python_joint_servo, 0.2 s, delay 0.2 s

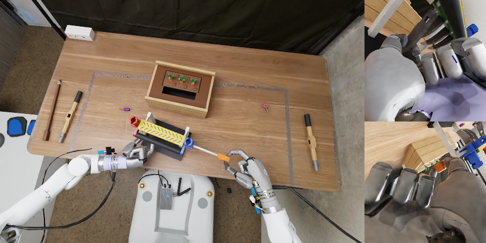R joints -102 -46 12 -121 2 13 -2, 402 -209 163, 29 80 -53, -93 36 4, 17, tips -60 -147 228, -57 -174 229, -30 -142 132, -10 -145 128, 10 -152 121. L joints 38 61 59 -84 147 43 40, 475 112 81, 92 -38 8, -38 -92 5, 5, tips -50 165 210, -50 180 213, -24 158 120, -4 160 116, 15 166 107. Camera 337 -46 882, 26 2 -96, 8 -100 0
right.servo_j([-1.779, -0.804, 0.215, -2.106, 0.027, 0.231, -0.041])
right.gripper.move(0.017)
right.move_thumb(-0.060, -0.147, 0.228)
right.move_index(-0.057, -0.174, 0.229)
right.move_middle(-0.030, -0.142, 0.132)
right.move_ring(-0.010, -0.145, 0.128)
right.move_little(0.010, -0.152, 0.121)
left.servo_j([0.671, 1.070, 1.033, -1.472, 2.565, 0.756, 0.692])
left.gripper.move(0.005)
left.move_thumb(-0.050, 0.165, 0.210)
left.move_index(-0.050, 0.180, 0.213)
left.move_middle(-0.024, 0.158, 0.120)
left.move_ring(-0.004, 0.160, 0.116)
left.move_little(0.015, 0.166, 0.107)

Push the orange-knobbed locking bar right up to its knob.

right.gripper.move(0.000)
right.move_ring(-0.009, -0.145, 0.128)
left.servo_j([0.637, 1.030, 1.032, -1.431, 2.561, 0.740, 0.710])
left.gripper.move(0.000)
